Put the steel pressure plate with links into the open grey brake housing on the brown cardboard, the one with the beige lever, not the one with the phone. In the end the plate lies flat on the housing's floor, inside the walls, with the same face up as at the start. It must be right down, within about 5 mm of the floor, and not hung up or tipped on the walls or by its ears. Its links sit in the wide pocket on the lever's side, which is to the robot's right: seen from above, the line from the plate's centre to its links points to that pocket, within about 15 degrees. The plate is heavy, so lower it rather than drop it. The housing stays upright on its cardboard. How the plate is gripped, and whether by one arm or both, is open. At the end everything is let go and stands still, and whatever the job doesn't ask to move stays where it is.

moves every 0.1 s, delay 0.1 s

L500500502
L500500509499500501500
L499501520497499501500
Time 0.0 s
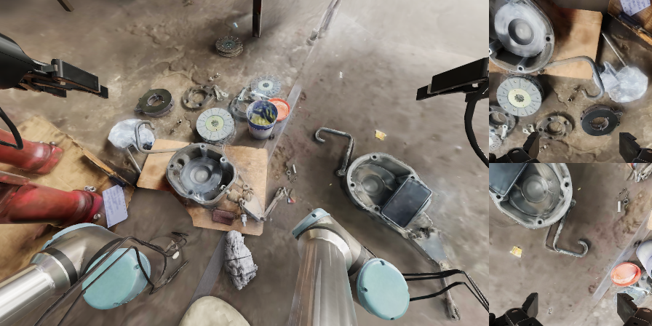C567 R595563313503589546400500507087 L413566322501590544400499504088

L498502534495499502500
L496506549493498502500
L494511564491498502500
L489520578490497502500
L483530590488497502500
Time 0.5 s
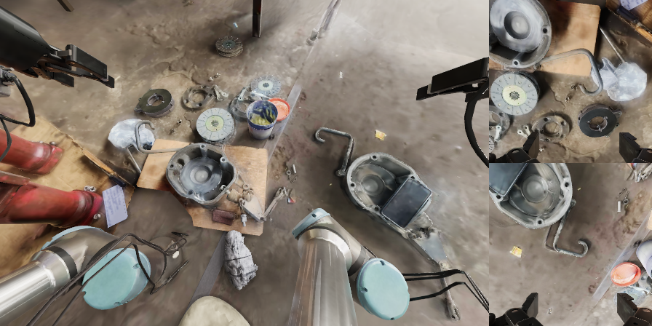C567 R595563313503589546400500507087 L412568335498593538400497503088

L476542600487496502500
L467556607486496502500
L472548584489497501500
L464560585489497500500
L457572585488497499500
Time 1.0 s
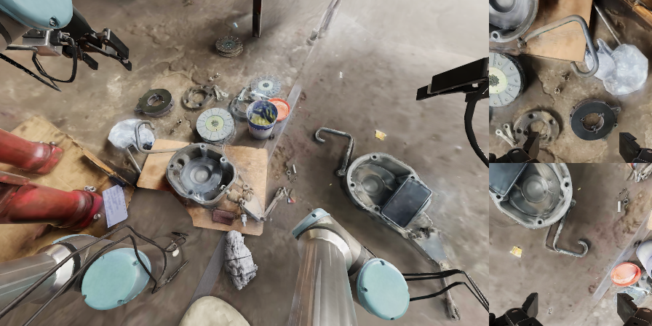C567 R595563313503589546400500507087 L405581363495597525400495500088

L447589589487496499500
L455574570490497499500
L449585568489497498500
L444593563490497498500
L455575548492498498500
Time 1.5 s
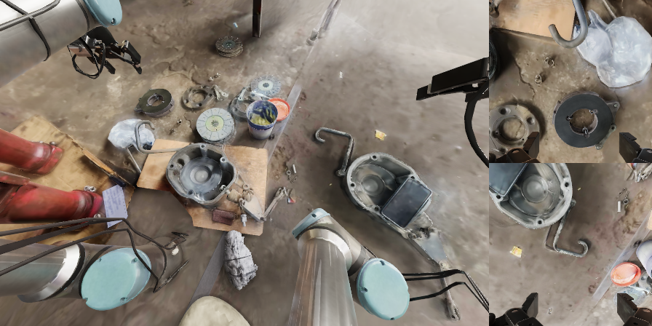C567 R595563313503589546400500507087 L391604386496599513400496497088

L450585546492497497500
L448589540492497497500
L446594537491497497500
L447593531492497497500
L454582524493498497500
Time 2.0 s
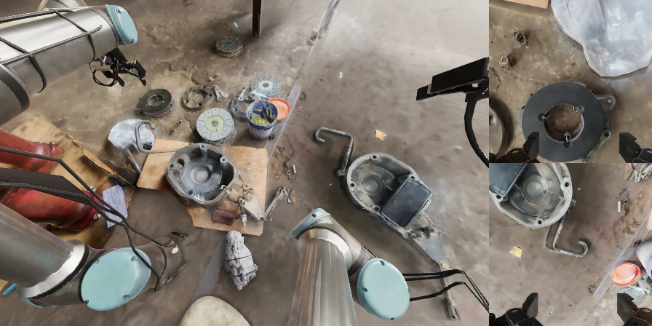C567 R595563313503589546400500507087 L376631399498600504400498494088

L464563516495498498500
L476541510497499498500
L486524506
L493512504
L496506502
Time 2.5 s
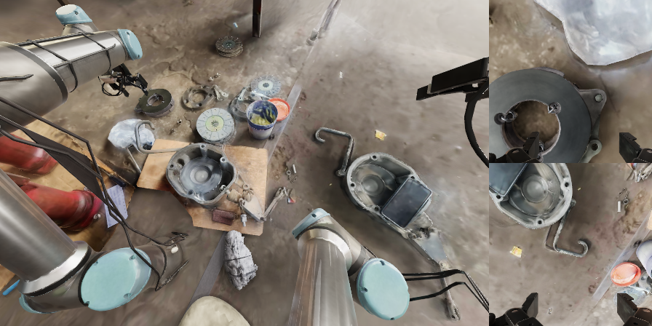C567 R595563313503589546400500507087 L367646403500600500400500493088

L498503502
L499501501
hold
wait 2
L499506501500500500494
L498512501500501500494
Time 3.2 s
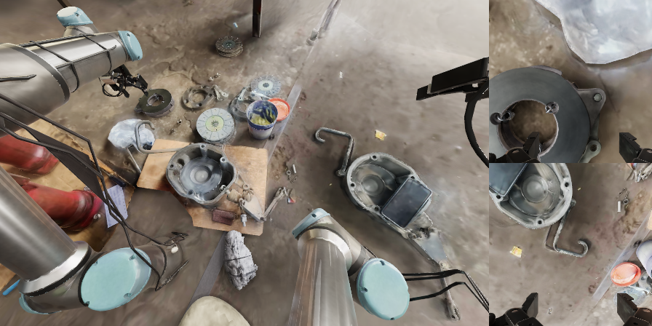C567 R595563313503589546400500507087 L367647403500600500400500493088

L498517501500501500494
L498517501
L499519500
L499518500
L500518499
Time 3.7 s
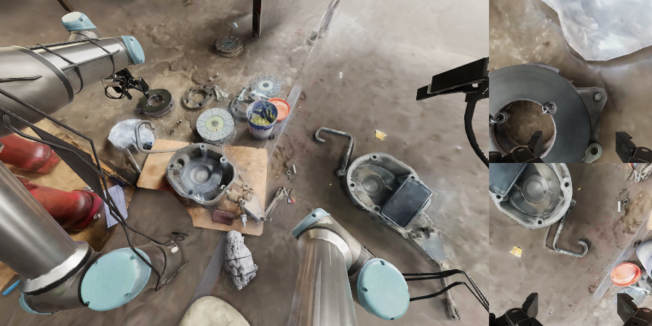C567 R595563313503589546400500507087 L367651404500600500400500493082

L500517499
L500516499
L500515499
L500514499
L500513499
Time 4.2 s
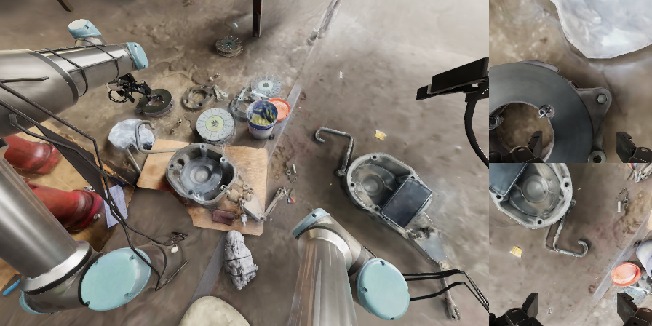C567 R595563313503589546400500507087 L367655404500600500400500494082

L500512499
L500511499
L500510499
L500509499
L500508499
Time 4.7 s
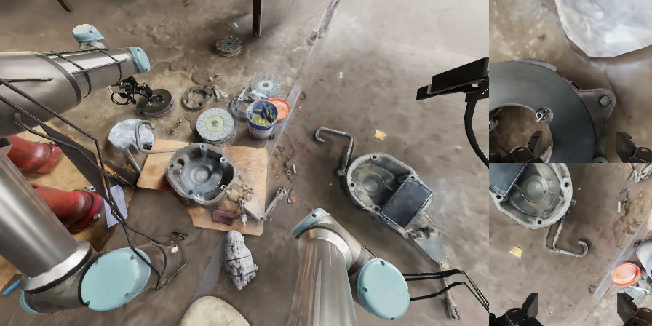C567 R595563313503589546400500507087 L367658403500600500400500494082

L500507500
L500507500
L500506500
L500506499
L500506499
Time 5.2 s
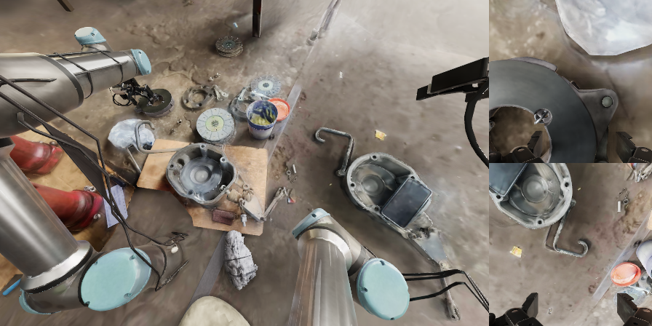C567 R595563313503589546400500507087 L367660404500600500400500494082

L500506499
L500505499
L500505499
L500505499
L500505499
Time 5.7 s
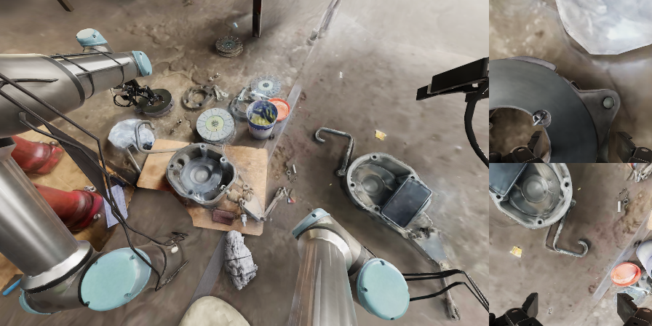C567 R595563313503589546400500507087 L367661404500600500400500494082

L500505499
L500505499
L500505499500501500460
L500504499500501500460
L500503499500500500460
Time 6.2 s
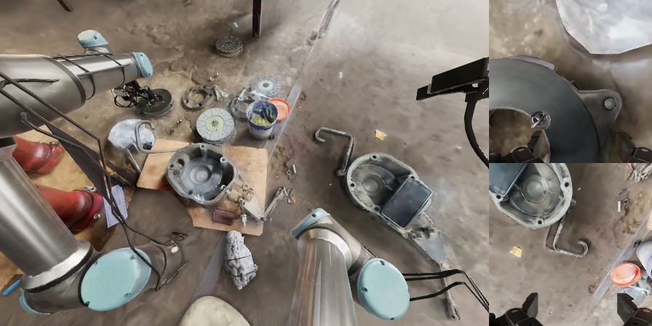C567 R595563313503589546400500507087 L367662404500600500400500494082

L500502499
L500502499500500500460
L501502499500500500460
L501502499500500500460
L501502499500500500460
